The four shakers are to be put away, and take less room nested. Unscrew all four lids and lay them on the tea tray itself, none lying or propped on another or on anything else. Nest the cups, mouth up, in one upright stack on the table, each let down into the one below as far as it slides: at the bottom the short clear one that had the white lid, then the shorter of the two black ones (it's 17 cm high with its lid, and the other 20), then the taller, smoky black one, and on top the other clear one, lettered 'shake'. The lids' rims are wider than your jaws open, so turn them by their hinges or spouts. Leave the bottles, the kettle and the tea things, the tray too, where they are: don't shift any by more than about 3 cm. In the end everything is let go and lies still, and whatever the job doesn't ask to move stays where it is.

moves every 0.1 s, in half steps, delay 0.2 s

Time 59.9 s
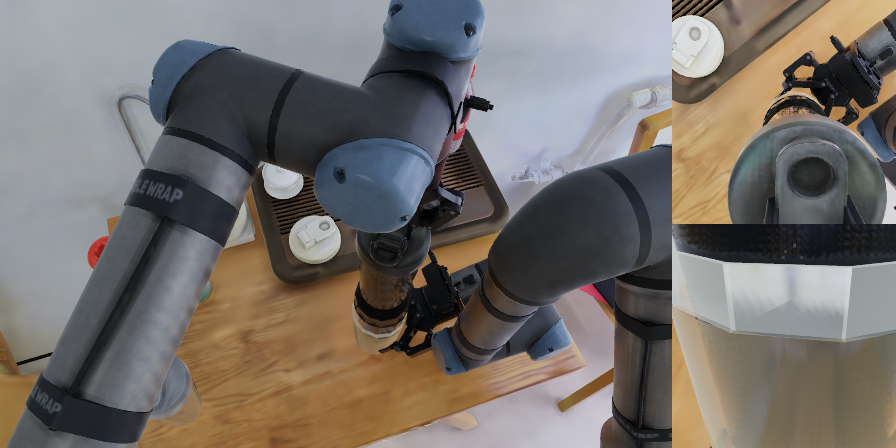C560 R512746332411534471469500595078 L516652335500600499594500466034

L498544499
L498546499
L498548499
L498536499
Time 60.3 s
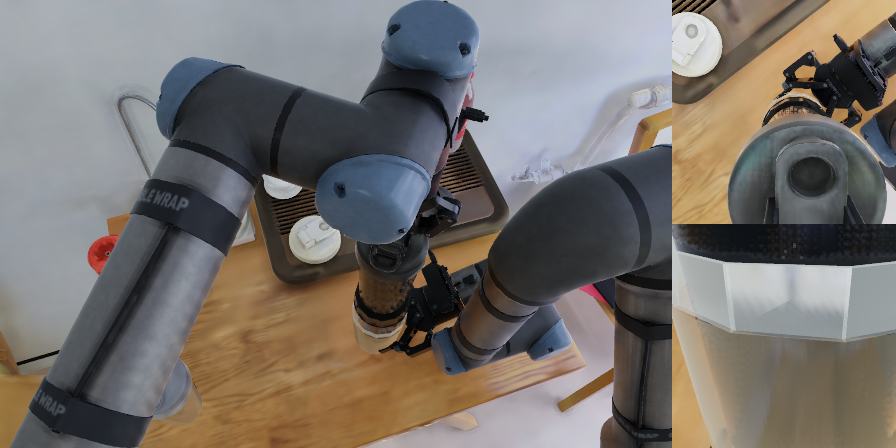C560 R512746332411534471469500595078 L516657335500600499594500467034

L498536499
L498536499
L500540500
L500544500
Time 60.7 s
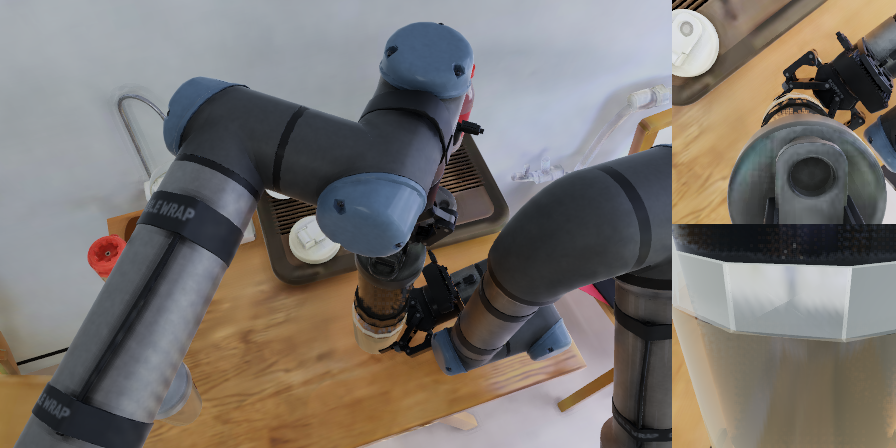C560 R512746332411534471469500595078 L516662335500600499594500467034

L500546500
L498546499
L498548499
L498548499
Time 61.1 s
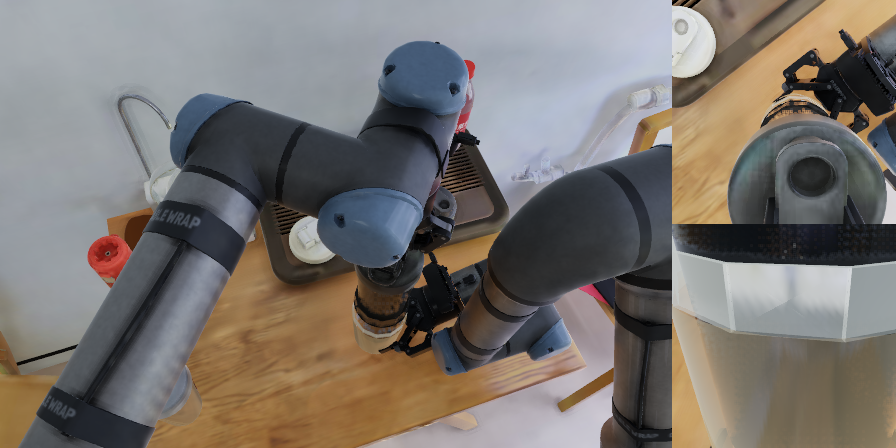C560 R512746332411534471469500595078 L516668335500600499594500467034

L498536499
L498536499
L498536499
L498534499
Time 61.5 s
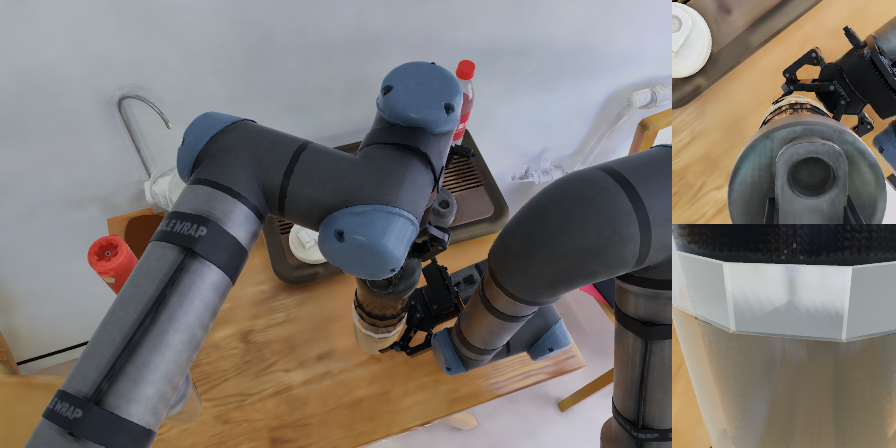C560 R512746332411534471469500595078 L516673335500600499594500467034

L498532499
L498526499
L498520499
L498514499502450501490
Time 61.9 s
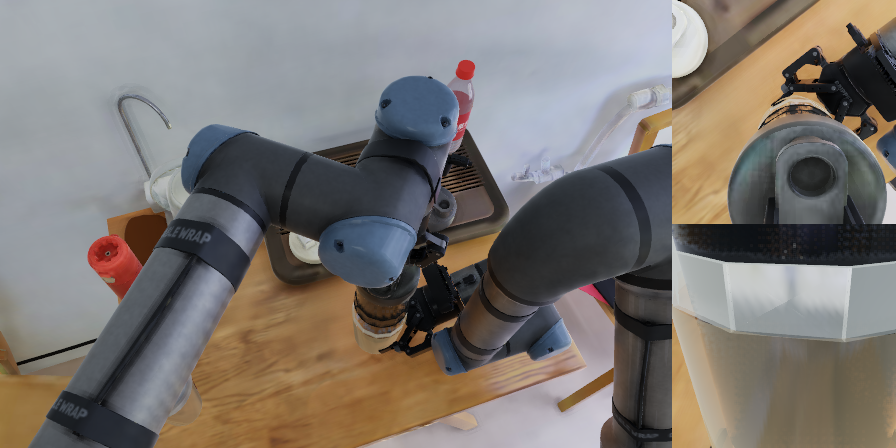C560 R512746332411534471469500595078 L516677335500600499594500467034

L498512499500404500490
L498508499500358500490
L498504499500330500490
L499502497500314500490
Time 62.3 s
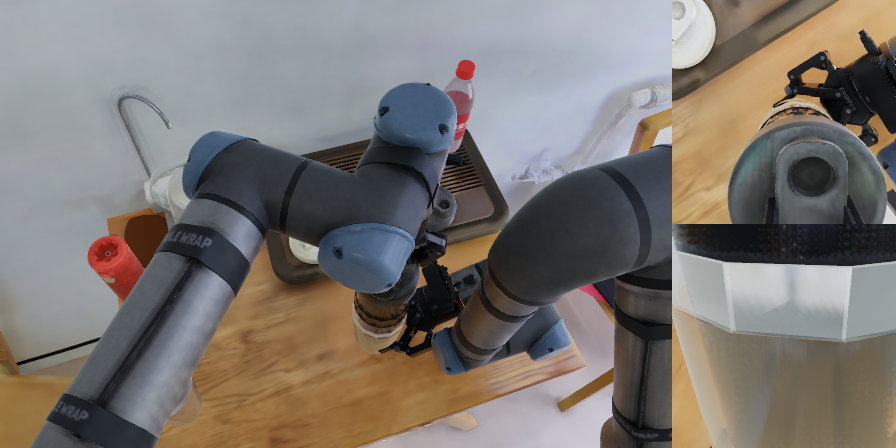C560 R512746332411534471469500595078 L516679335500600500599500483034

L499502497500306500490
L498502499500298500490
L498500499500292500490
L498496499500332500490
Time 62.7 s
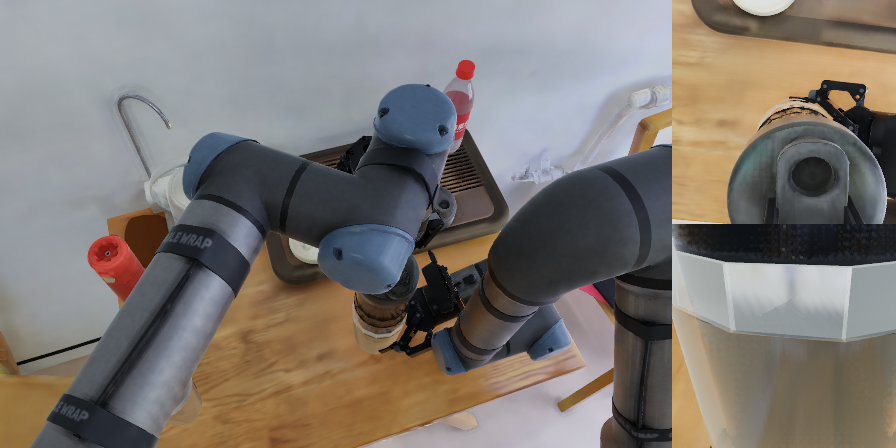C560 R512746332411534471469500595078 L516679335500600500587500549034

L498492499500372500490
L500478500500412500490
L500464500500450500490
L500438500500476500490
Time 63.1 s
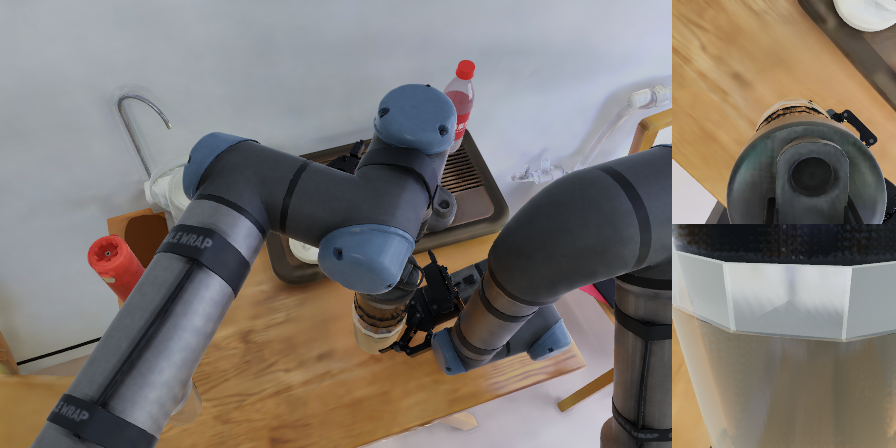C560 R512746332411534471469500595078 L516679335500600500539500592034

L500416500500488500490
L502404539500512500490
L502398578500530500490
L502396615500548500490
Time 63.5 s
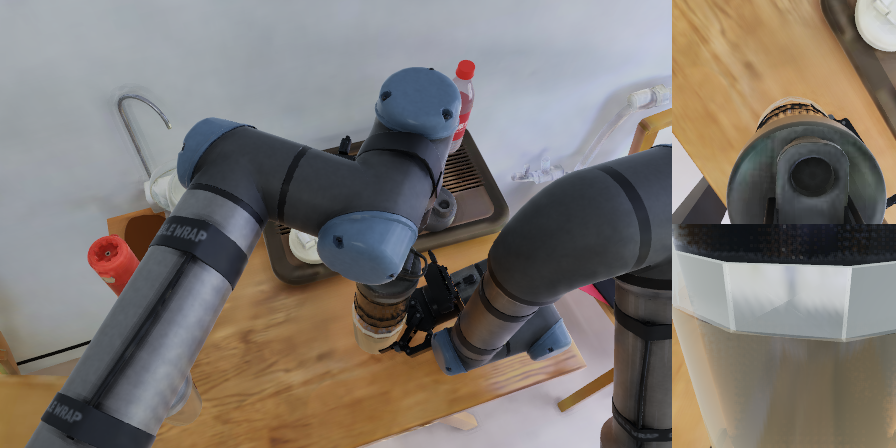C560 R512746332411534471469500595078 L516672335500600500524500597034

L501398640500558500490
L501422612500548500490
L499448579500534500490
L498472544500520500490
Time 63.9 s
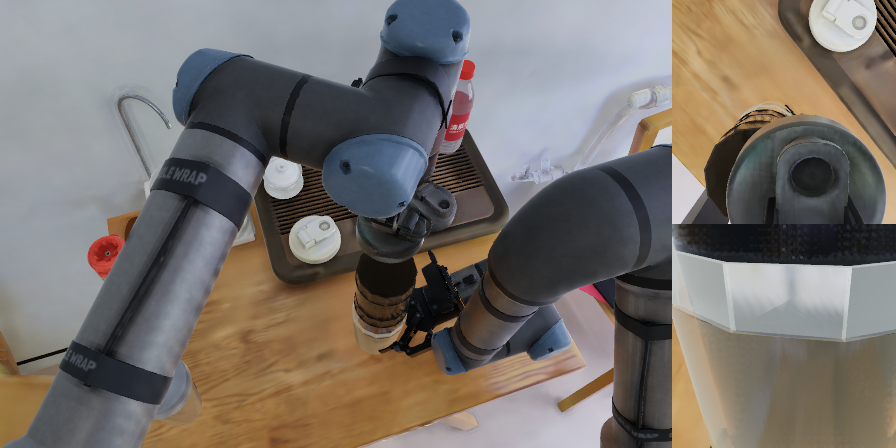C560 R512746332411534471469500595078 L517660347500600500540500592034

L498488523500510500490
L498496510
L498498506
L500500500
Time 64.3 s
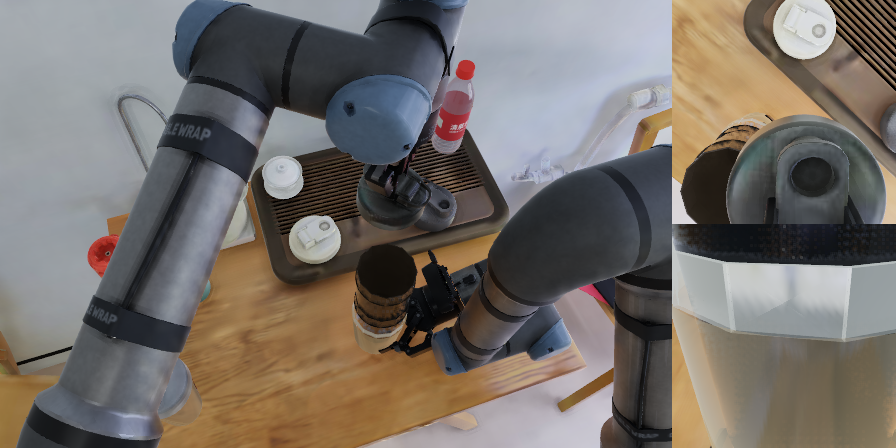C560 R512746332411534471469500595078 L517655354500600500550500586034

hold
L500502496
L500502496
L501502496
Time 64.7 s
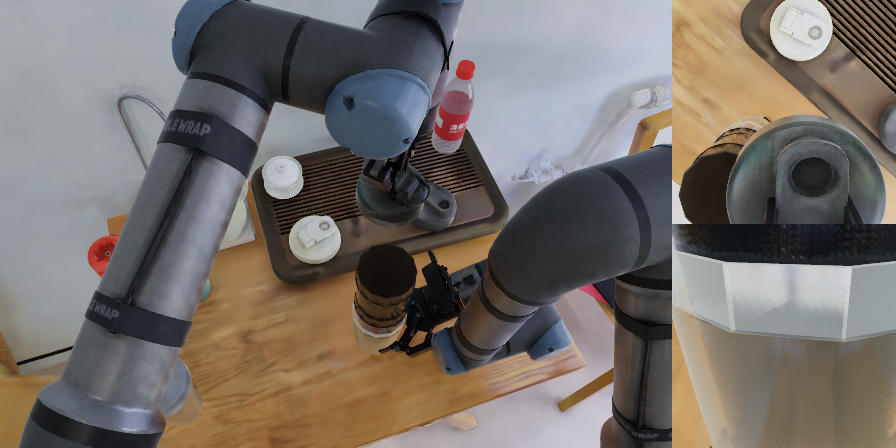C560 R512746332411534471469500595078 L516655355500600500551500586034

hold
hold
hold
hold
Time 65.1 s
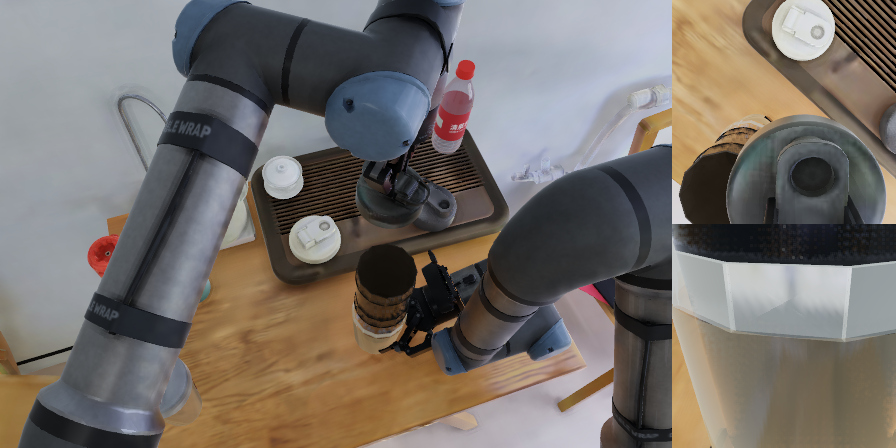C560 R512746332411534471469500595078 L516655354500600500550500586034

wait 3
L501518513
L506566545500510500490
L511638588500518500490
L514722628498530499490
L510698611497526501490
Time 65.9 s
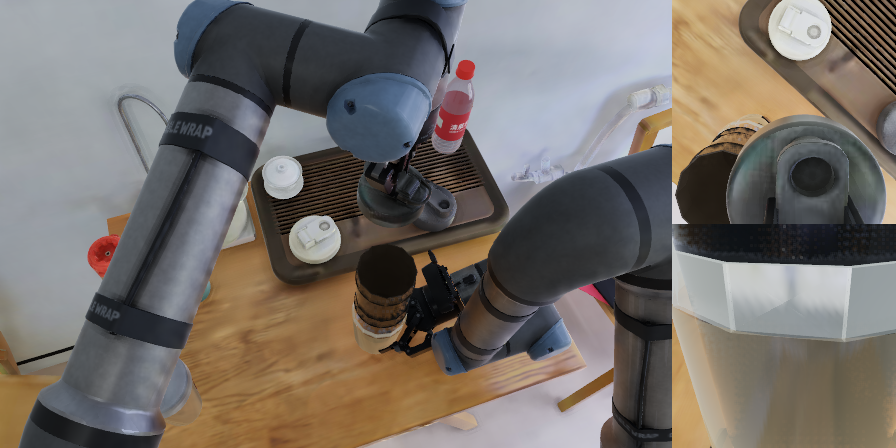C560 R512746332411534471469500595078 L517657356500600501551499586034

L507748623497532501490
L502690589497524501490
L497732595500528500490
L492758591500532500490
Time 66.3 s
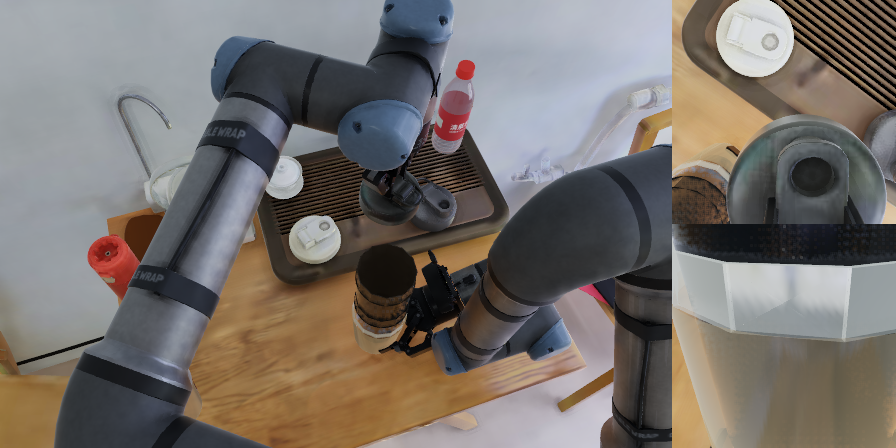C560 R512746332411534471469500595078 L519681370500600500561500579034

L492712570500526500490
L489710560500526500490
L489668543497520501490
L491622529497514501490
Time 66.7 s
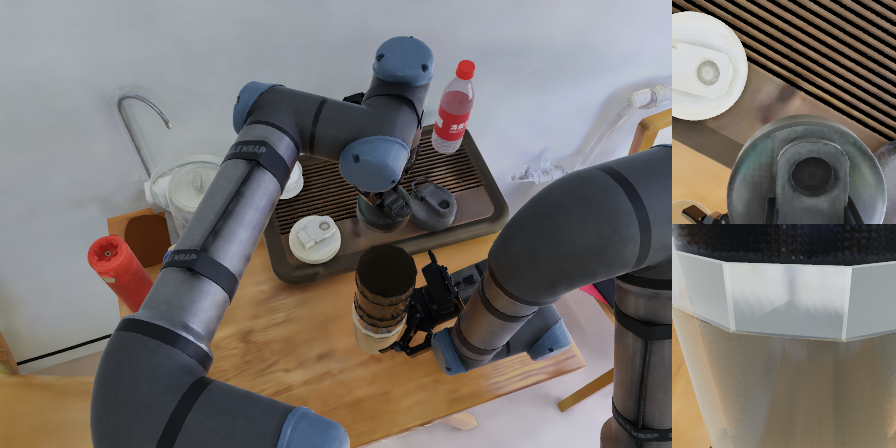C560 R512746332411534471469500595078 L519707381500600501570499571034

L492580516497508501490
L494548509
L495528502
L496518500
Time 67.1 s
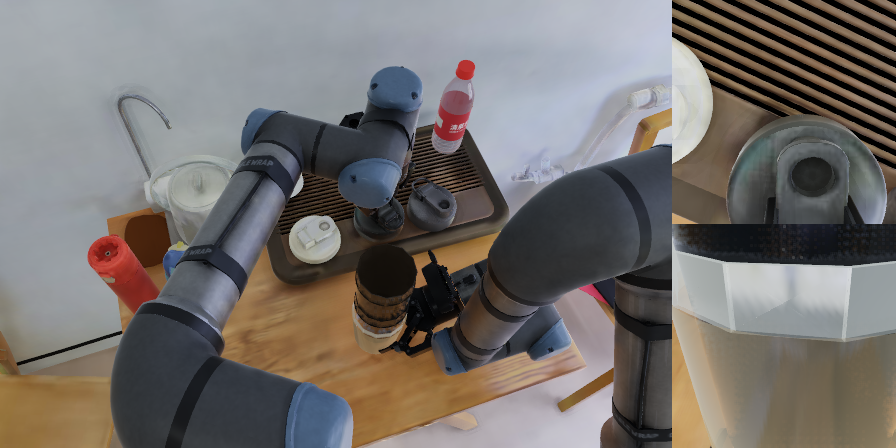C560 R512746332411534471469500595078 L518722385500600500575500566034

L496512500
L496510500
L498506499
hold
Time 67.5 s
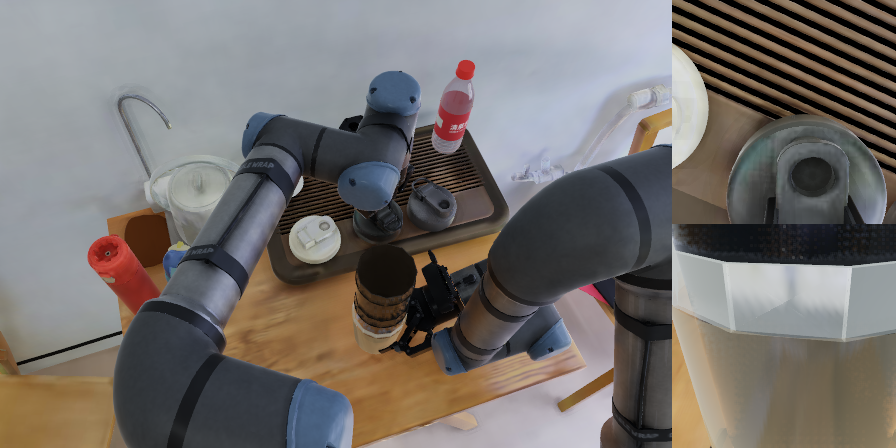C560 R512746332411534471469500595078 L518725385500600500575500566034

hold
hold
hold
hold
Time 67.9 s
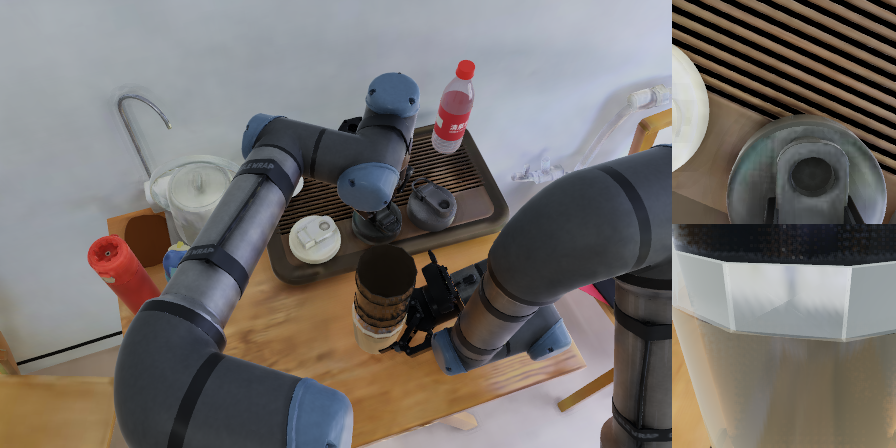C560 R512746332411534471469500595078 L517726385500600499575501566034

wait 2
L500504500
L500510500
L500508500500500500524
L500508500500500500524
L500504500500500500524
L500502500500500500524
L500472500500500500519
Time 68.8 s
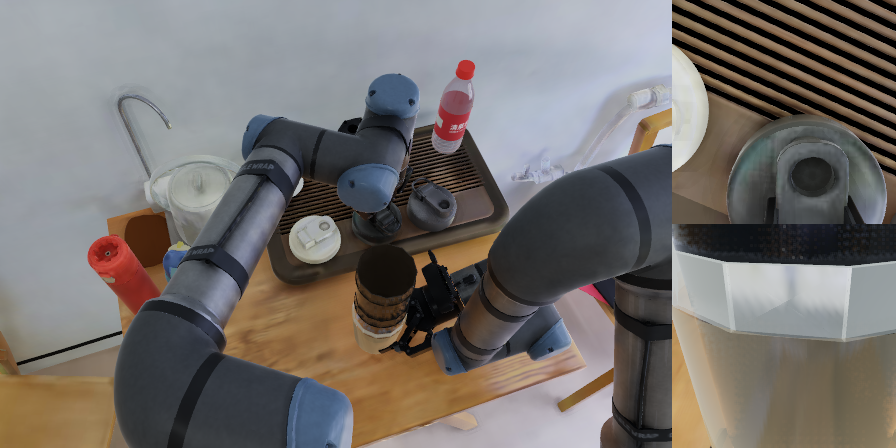C560 R512746332411534471469500595078 L517726385500600500575500566037

L500442500
L500442500
L501448503
L501462503
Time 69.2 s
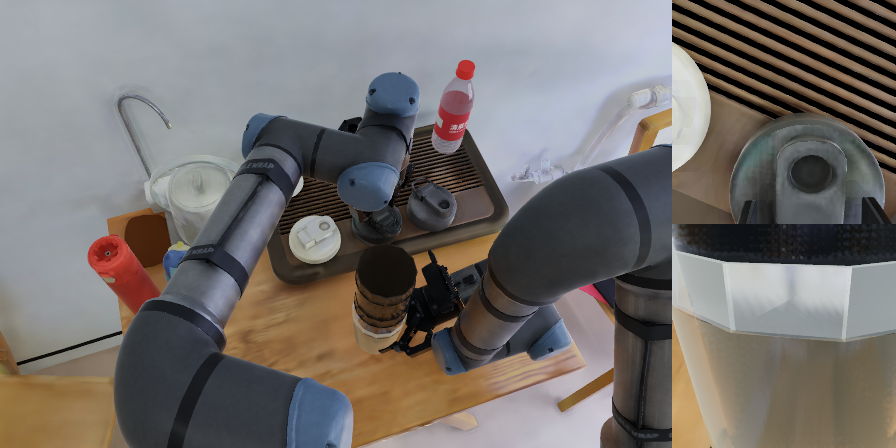C560 R512746332411534471469500595078 L517725385500600499575501566058

L501478503
L500484500
L500488500
L500490500
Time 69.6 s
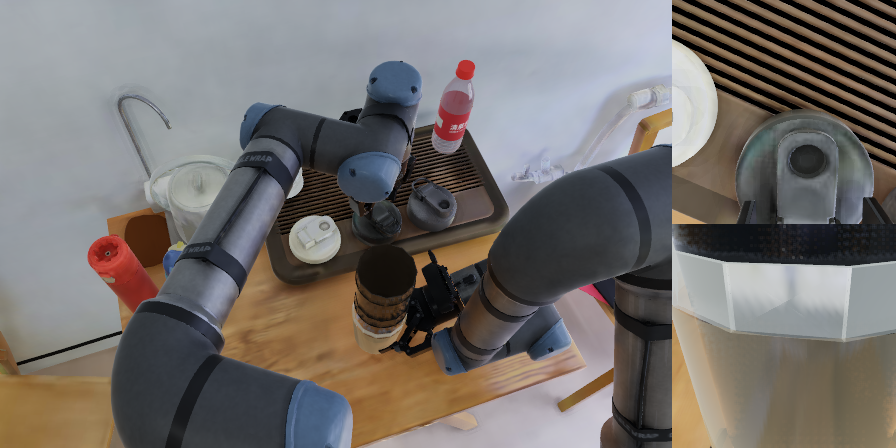C560 R512746332411534471469500595078 L517720385500600499575501566059

L500494500
hold
hold
hold
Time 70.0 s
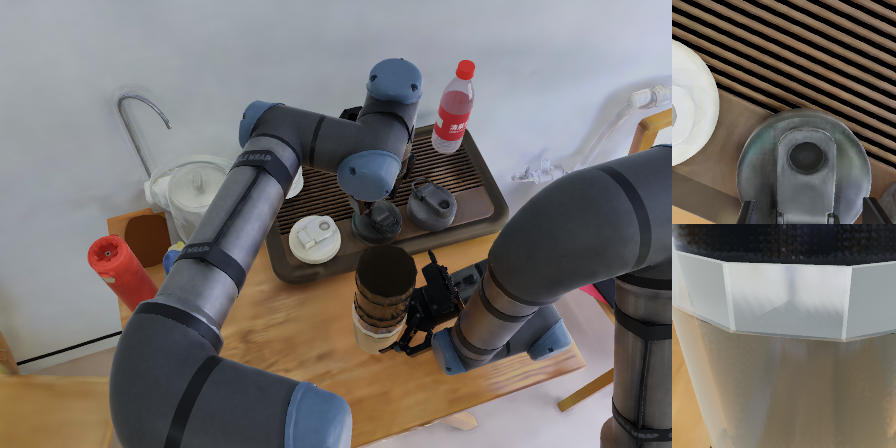C560 R512746332411534471469500595078 L517719385500600499575501566059

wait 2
L494498500500502500500
L472484495500504500500
L437464486500510500500
L396438474500514500500
L354414456500520500500
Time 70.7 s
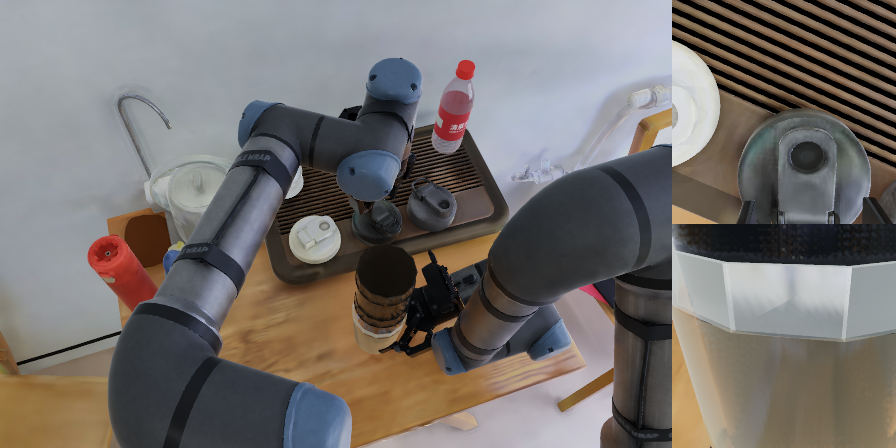C560 R512746332411534471469500595078 L516718385500600500575500566059

L319396435500526500500
L289384408500532500500
L329408420500526500500
L317408398500530500500
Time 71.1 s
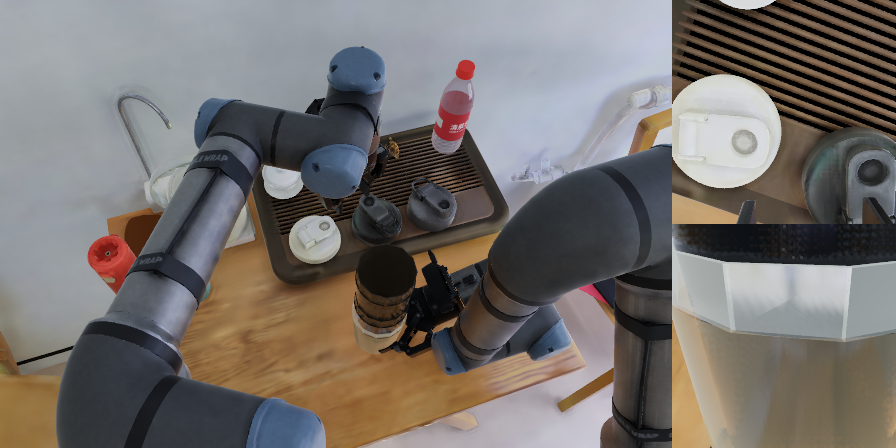C560 R512746332411534471469500595078 L501709380500600500580500560059

L309410373500532500500
L291408338500536500500
L334430364500530500500
L333438340500532500500
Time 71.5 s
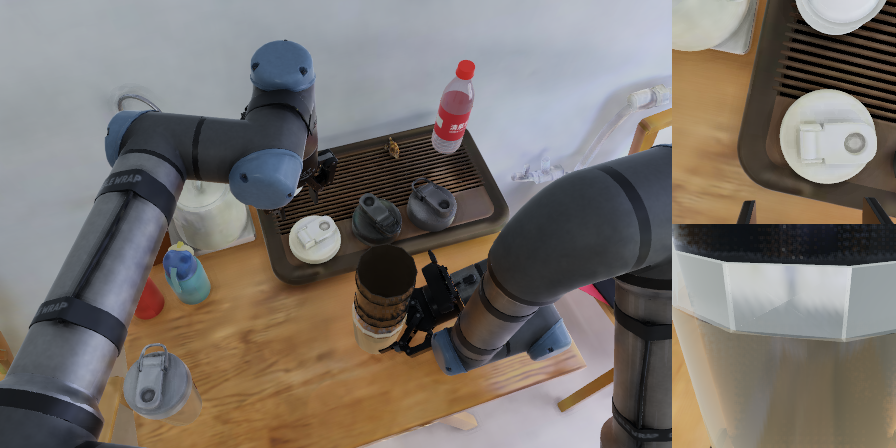C560 R512746332411534471469500595078 L478697369500600500587500549059

L338450320500536500500
L339460293498538499500
L375474331498532499500
L387488318498532499500
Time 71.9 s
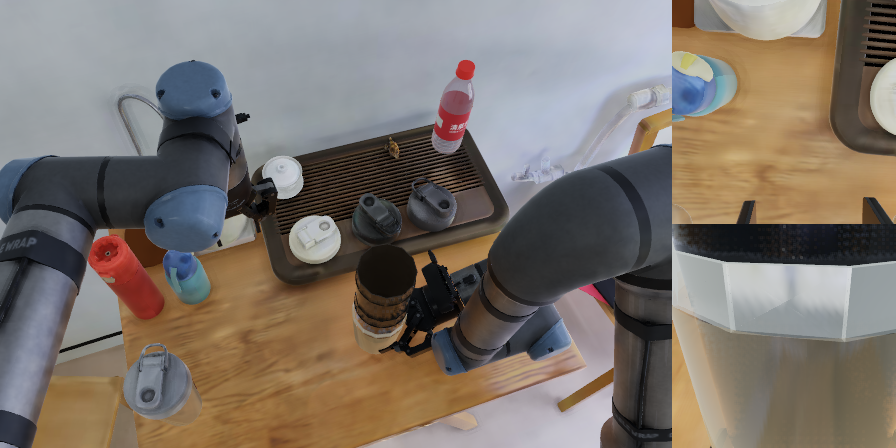C560 R512746332411534471469500595078 L457688350500600501593500536059

L402502313500532500500
L410514303500534500500
L421526301500534500500
L437536316500532500500
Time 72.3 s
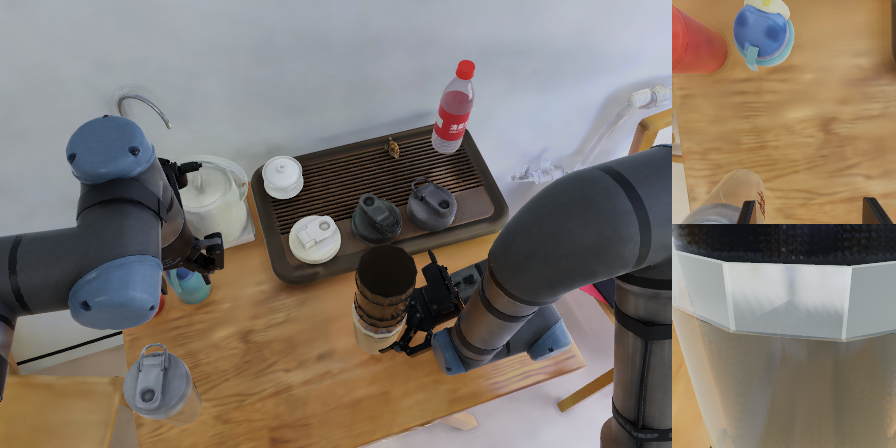C560 R512746332411534471469500595078 L442685327500600500597500523059

L453540340498528499500
L468540369498524499500
L479532406498518499500
L487524439498512499500
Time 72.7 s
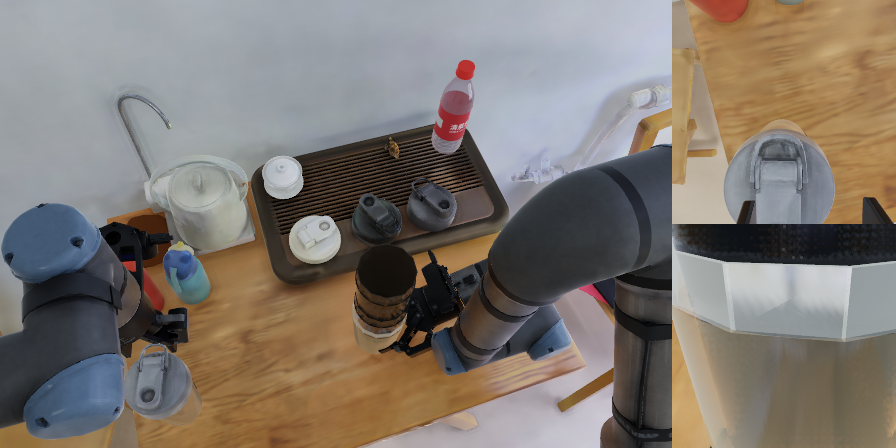C560 R512746332411534471469500595078 L434688305500600501600500509059

L494514465500506500500
L497508481
L499506491
L500504496
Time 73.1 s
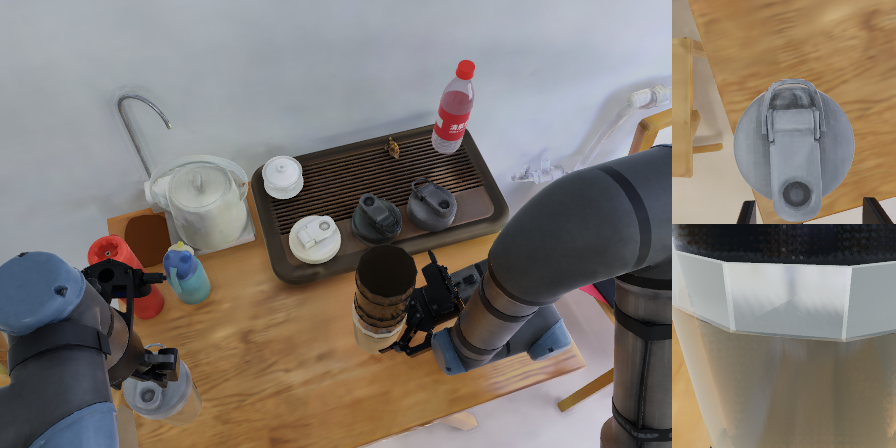C560 R512746332411534471469500595078 L432691296500600500600500503059

hold
hold
hold
hold
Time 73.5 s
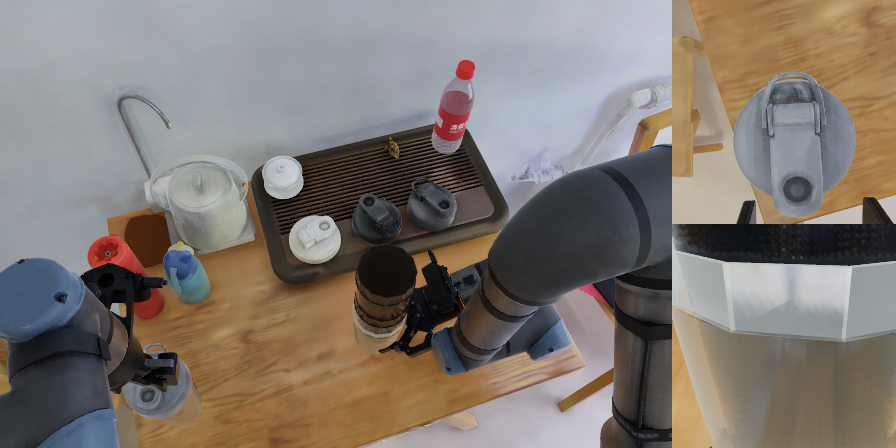C560 R512746332411534471469500595078 L432692295500600500600500503059

hold
L498510506
L496520509500498500500
L494530515500496500500
L493536517500494500500
L493540519498494499500
L492542520498492499500
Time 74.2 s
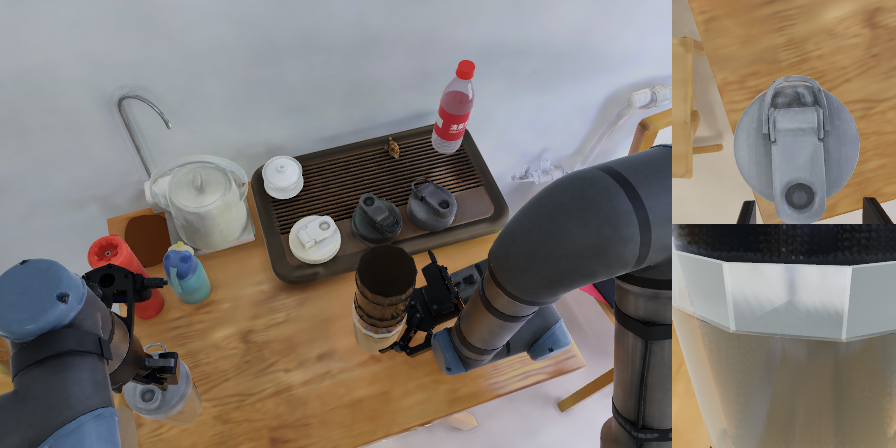C560 R512746332411534471469500595078 L431694296500600500600500504059

L495542519
L495544519
L497544518
L498544516
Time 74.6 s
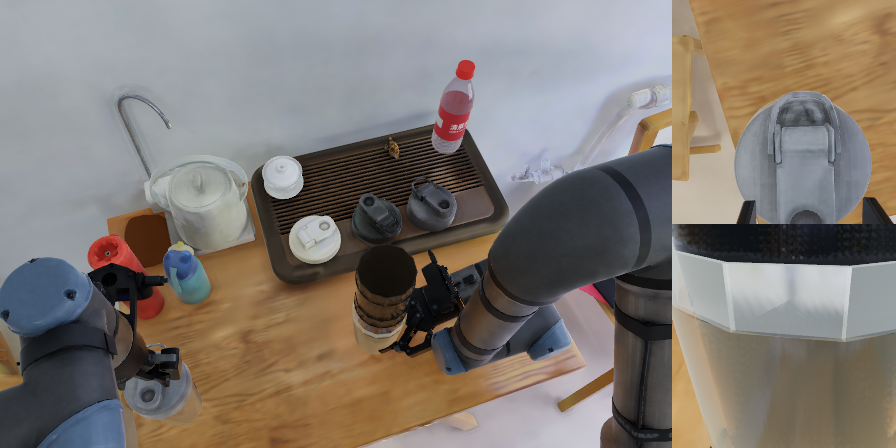C560 R512746332411534471469500595078 L430699299500600500600500507059

L499536513500500500492
L501528509500500500492
L500520504500500500460
L501512503500500500460
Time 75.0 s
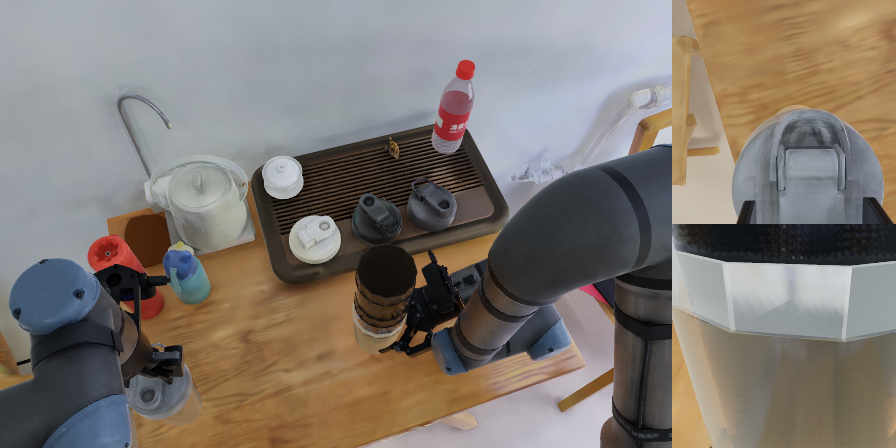C560 R512746332411534471469500595078 L430703301500600500600500507059

L502506501500500500460
L502502501500500500460
L502500501500500500464
L500500500500500500467
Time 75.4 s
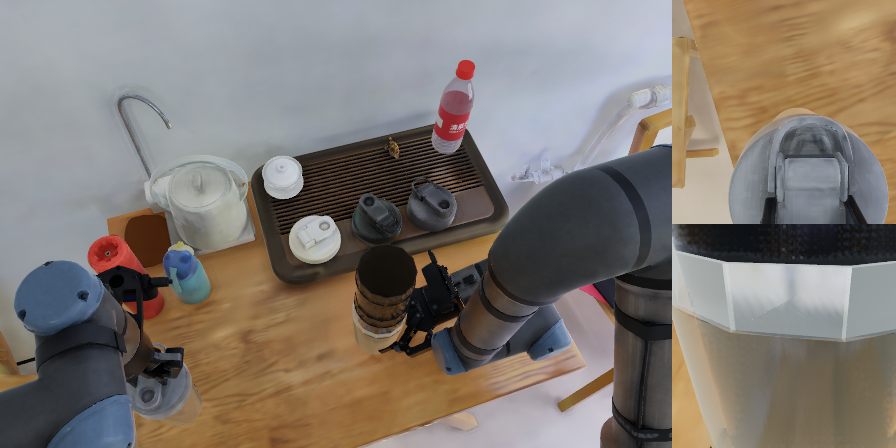C560 R512746332411534471469500595078 L430705301500600500600500507035

L515462506500500500467
L528422511500500500467
L556392522500506500490
L579372533502512501490
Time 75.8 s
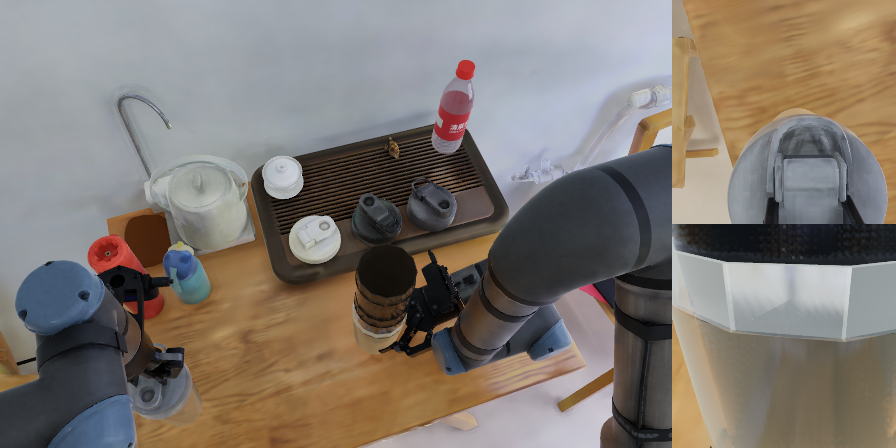C560 R512746332411534471469500595078 L430704301500600500600500507034

L601366540502516501490
L612364544500520500490
L590396533500516500490
L592396534500518500490
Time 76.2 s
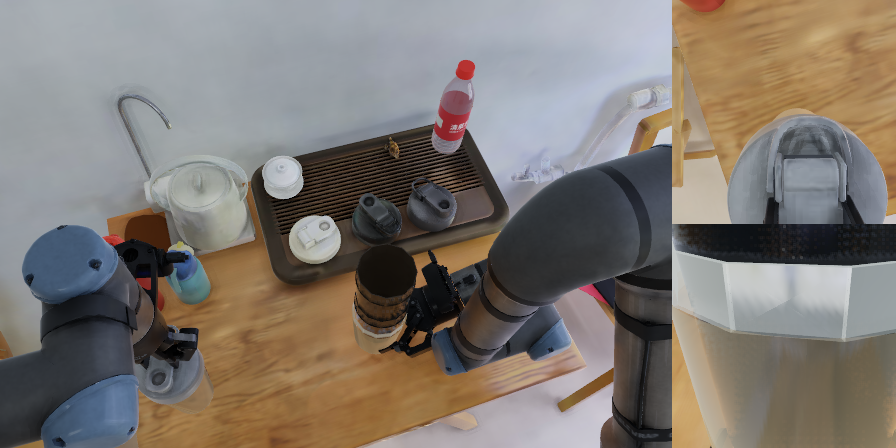C560 R512746332411534471469500595078 L439691305500600500600500504034

L596394535500518500490
L604384541500520500490
L614376545500522500490
L619370547500522500490
